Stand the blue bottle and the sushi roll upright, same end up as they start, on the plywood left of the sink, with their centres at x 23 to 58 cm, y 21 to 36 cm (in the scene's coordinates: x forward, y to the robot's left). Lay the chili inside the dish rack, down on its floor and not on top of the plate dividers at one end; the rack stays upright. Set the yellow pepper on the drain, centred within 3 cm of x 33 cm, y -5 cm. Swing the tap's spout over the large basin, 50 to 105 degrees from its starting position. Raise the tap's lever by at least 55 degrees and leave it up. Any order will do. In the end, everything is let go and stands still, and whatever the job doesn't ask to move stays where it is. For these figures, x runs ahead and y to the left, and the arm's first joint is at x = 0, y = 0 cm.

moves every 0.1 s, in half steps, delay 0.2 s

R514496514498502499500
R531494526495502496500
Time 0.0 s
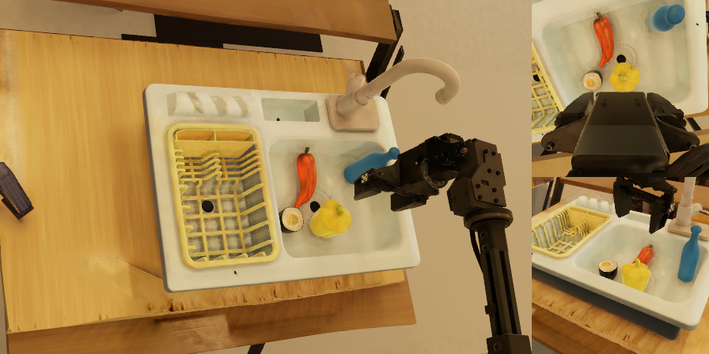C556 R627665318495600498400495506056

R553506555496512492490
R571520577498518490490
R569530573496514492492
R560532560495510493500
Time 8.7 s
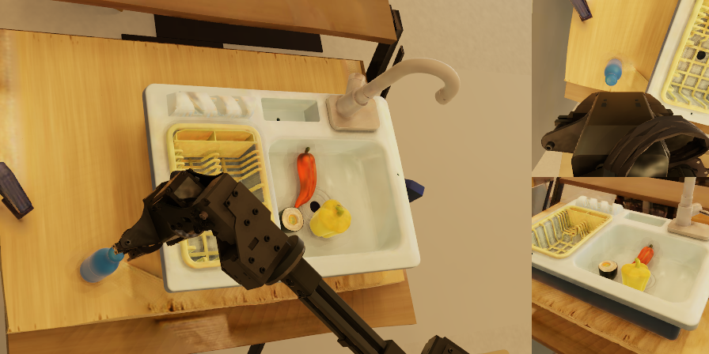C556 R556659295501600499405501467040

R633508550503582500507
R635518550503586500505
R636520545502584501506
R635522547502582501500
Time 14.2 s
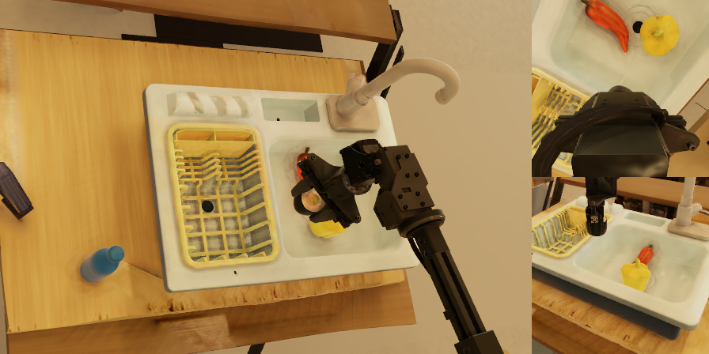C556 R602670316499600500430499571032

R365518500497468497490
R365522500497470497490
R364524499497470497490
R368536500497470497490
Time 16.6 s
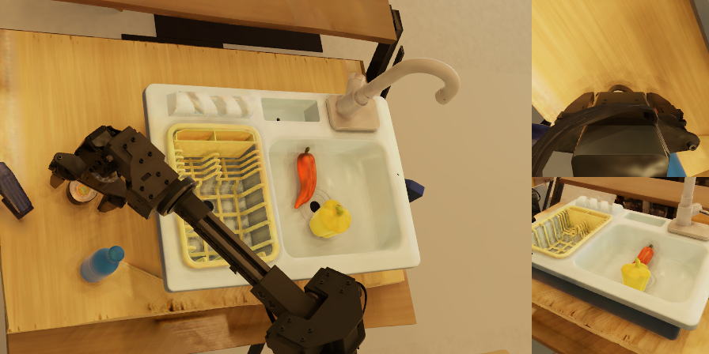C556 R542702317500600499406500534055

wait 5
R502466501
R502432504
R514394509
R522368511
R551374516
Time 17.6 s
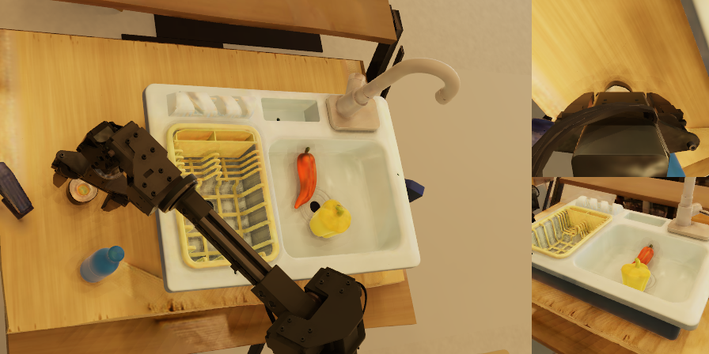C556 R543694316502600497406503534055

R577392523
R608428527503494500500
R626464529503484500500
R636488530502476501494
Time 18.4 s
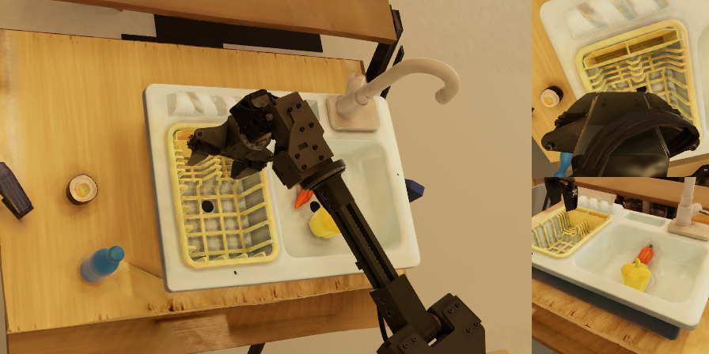C556 R582676325501600499400501504048

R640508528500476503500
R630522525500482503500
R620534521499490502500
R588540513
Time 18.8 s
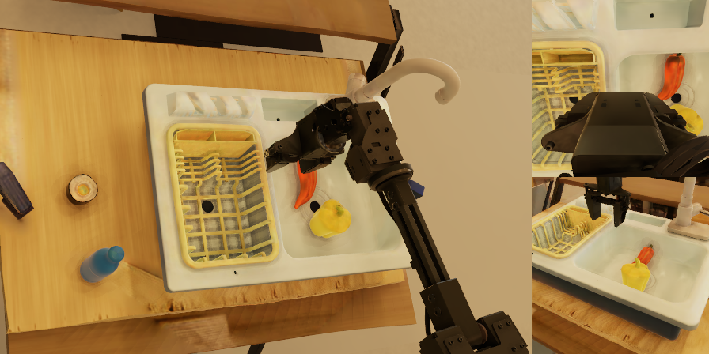C556 R608679331500600500402500481047

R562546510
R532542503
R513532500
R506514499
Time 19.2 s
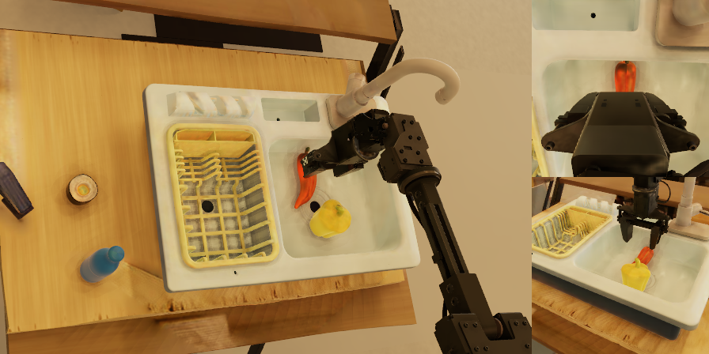C556 R621687333501600500402500480047

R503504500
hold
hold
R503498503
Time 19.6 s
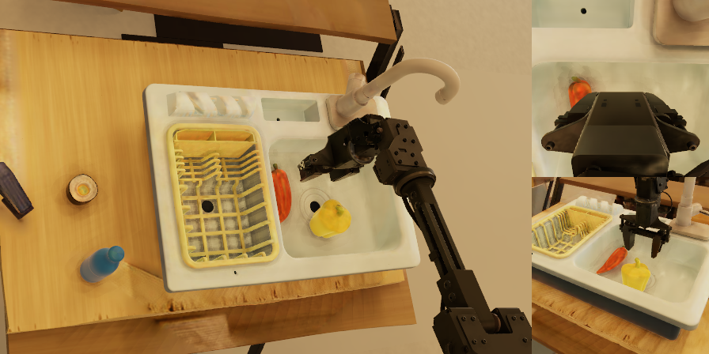C556 R621689333501600499402500480047

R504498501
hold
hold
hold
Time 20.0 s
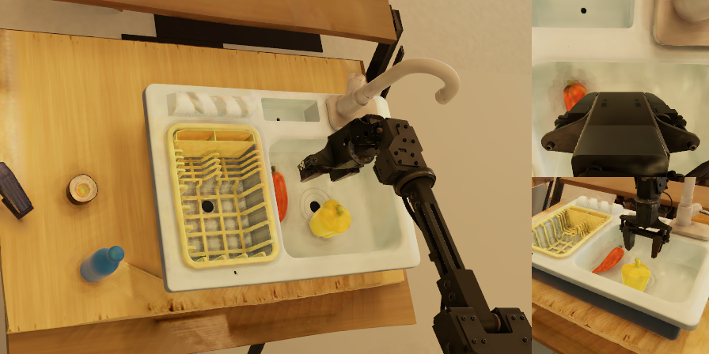C556 R621689333501600499402500480047

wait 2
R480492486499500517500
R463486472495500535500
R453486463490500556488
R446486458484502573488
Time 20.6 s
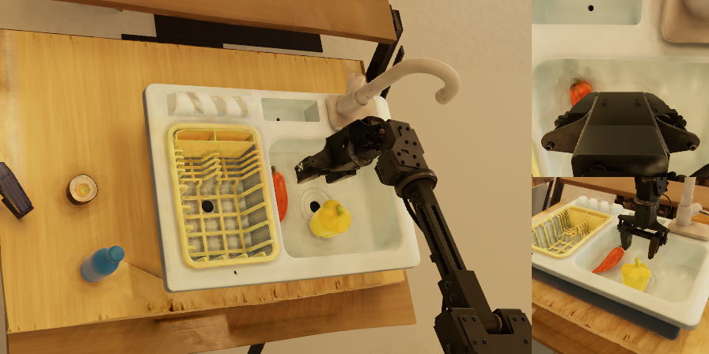C556 R617689330488599497403487479047

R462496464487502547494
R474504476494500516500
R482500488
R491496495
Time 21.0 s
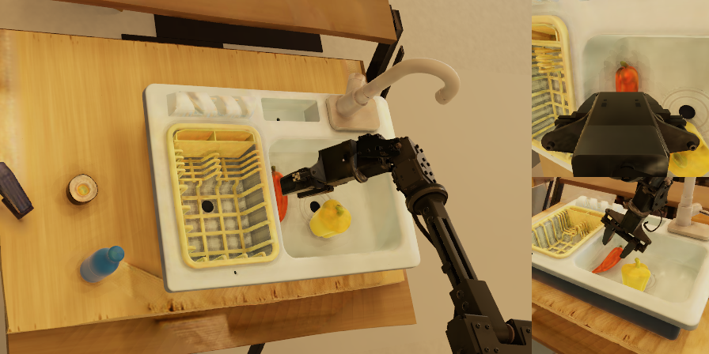C556 R609689324455589490413454483035

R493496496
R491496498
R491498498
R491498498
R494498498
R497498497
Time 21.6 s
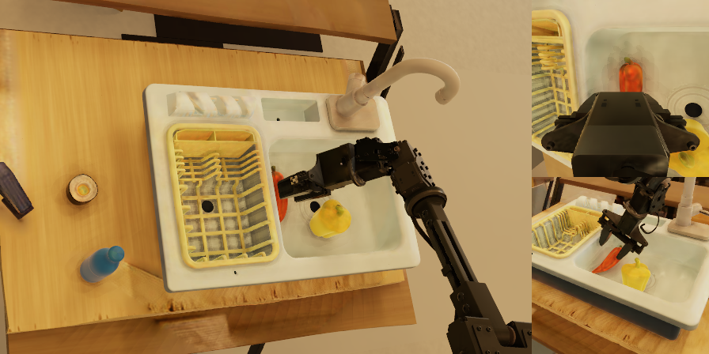C556 R608689324455589490413454482035

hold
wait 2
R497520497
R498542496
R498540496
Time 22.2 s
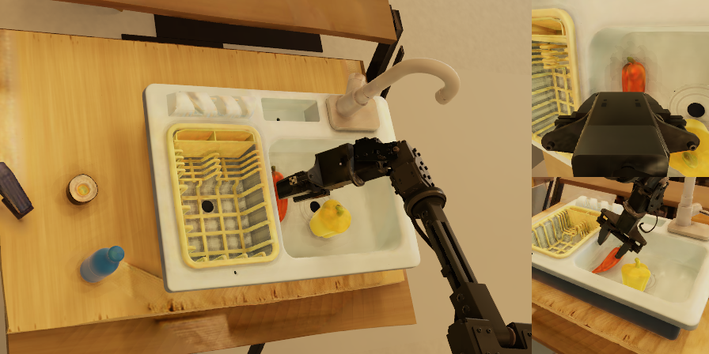C556 R608689324455589492413454481035

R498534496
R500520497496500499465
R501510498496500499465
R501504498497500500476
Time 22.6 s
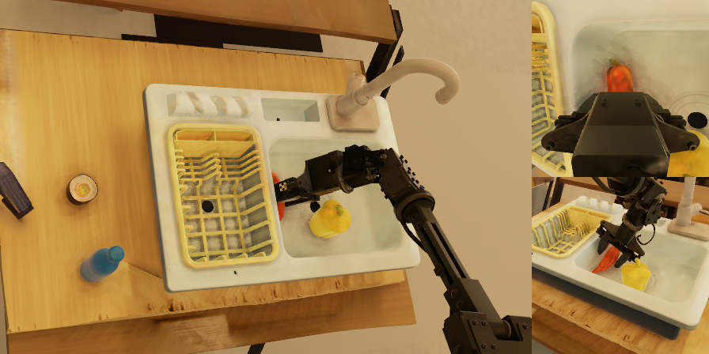C556 R607695323455589491413454481025

R500504500498500499477
R500504500498500499478
R501504498497500500478
R503486500
R503466503500500497490
R503456503
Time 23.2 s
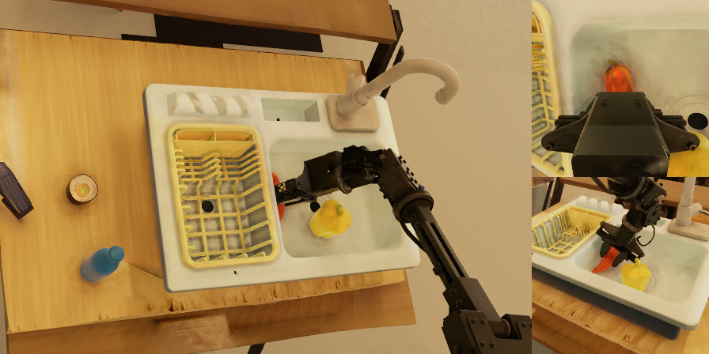C556 R607695323454589490414454481023

R503454503
R502468501
R502486501
R503494500
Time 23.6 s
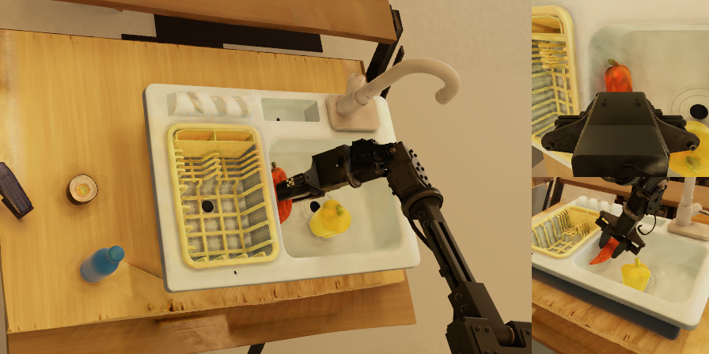C556 R607688323454588491414453481023

R501494498
R503494500
R503494500
R500494500
R502496501
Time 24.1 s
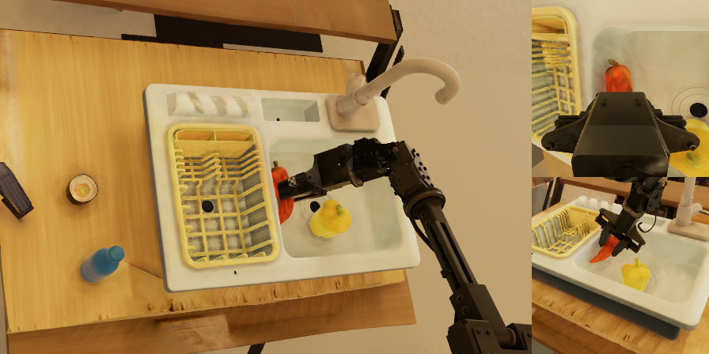C556 R607688323455589490413454481023

hold
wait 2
R498468499500492500490
R498434499500484500490
R483406496503460500490
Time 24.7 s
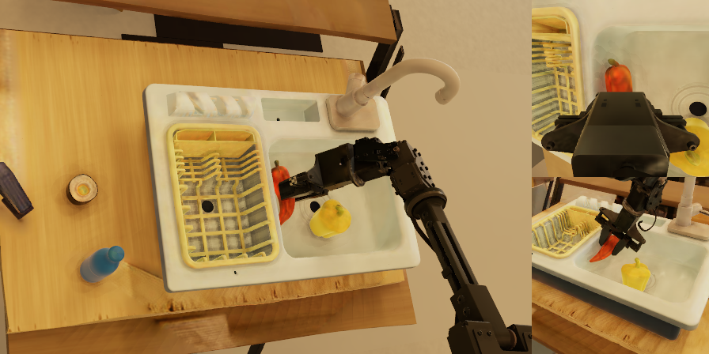C556 R608686322455589488414454480023

R471396489502438501490
R444428477503428503490
R425464469503430503490
R411522460499424502490
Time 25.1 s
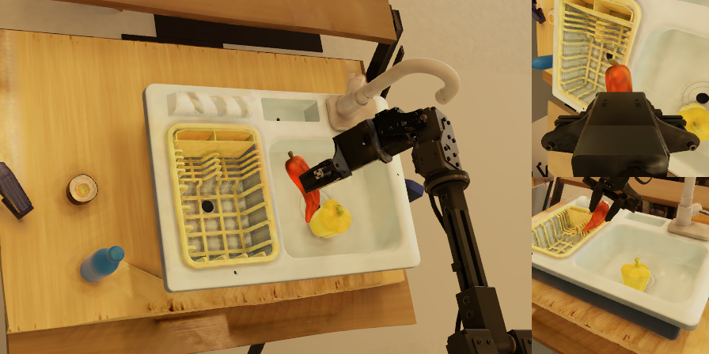C556 R603666320462589475427454449023

R406568456499416502490
R430598465496430499490
R454612475496446499490
R477600487496474499490
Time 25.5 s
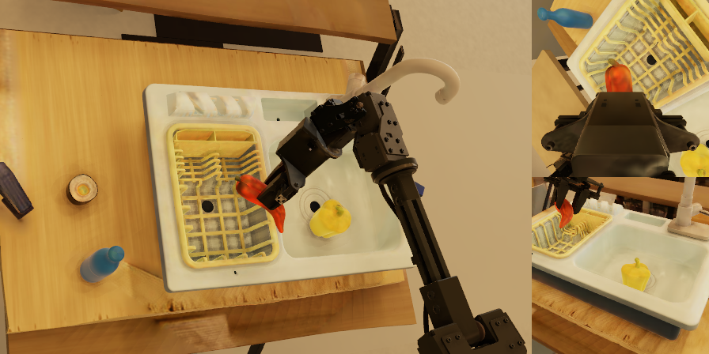C556 R586674312480589459464455418023

R491582492497494497490
R497552497
R500532497
R500520500499498502514
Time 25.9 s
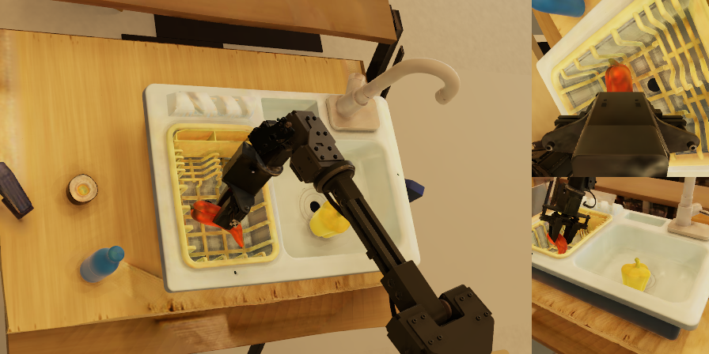C556 R583689311486589456471454416022

R500512500499498502514
R498510499500498503510
R498508499
R500508500
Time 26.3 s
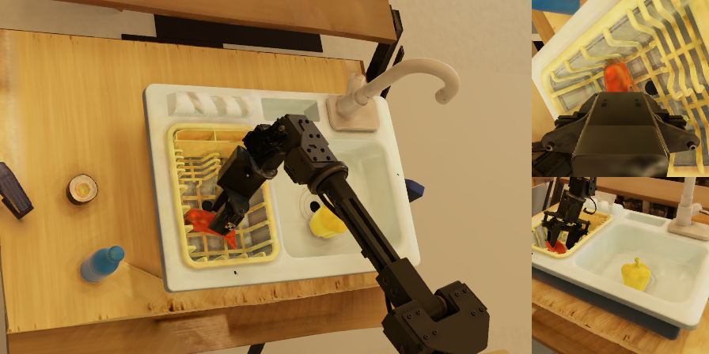C556 R583691311486589456472454416034

R500508500
R500506500
hold
hold
